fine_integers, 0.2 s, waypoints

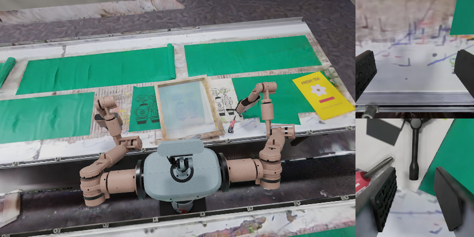R 504 -495 61, 6 3 -100, 44 -90 0, 37. L 434 427 113, 3 2 -100, 0 -100 -2, 82. Camera -179 14 1342, 47 -2 -88, -9 -100 -2
50436,-49481,6054,-30407,-7037,-1064,3743,43435,42678,11304,-31207,19,-425,8158

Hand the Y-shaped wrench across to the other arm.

50421,-49438,4861,-30439,-6879,-1020,3625,43522,42509,11504,-31220,35,-415,8158
